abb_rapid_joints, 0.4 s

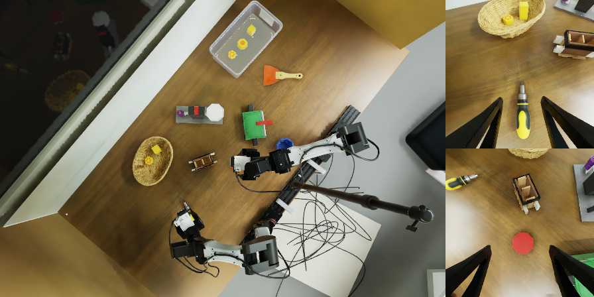R joints 56 98 68 -24 9 15, 261 106 137, 44 40 -81, 64 -77 -3, 81. L joints 46 93 52 -28 39 59, 305 415 104, 65 -24 -72, -35 -94 0, 54. Camera 314 157 1424, 4 -5 -100, -77 -64 0
T_ROB_R: MoveAbsJ [56.2,97.9,67.5,-23.8,9.0,14.9], vmax, fine, tool0;
T_ROB_R: g_MoveTo 81.4;
T_ROB_L: MoveAbsJ [45.8,93.0,51.5,-28.1,38.9,59.3], vmax, fine, tool0;
T_ROB_L: g_MoveTo 54.4;

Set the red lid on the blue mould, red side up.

T_ROB_R: MoveAbsJ [57.4,102.0,60.9,-13.2,10.8,16.3], vmax, fine, tool0;
T_ROB_R: g_MoveTo 82.3;
T_ROB_L: g_MoveTo 54.7;
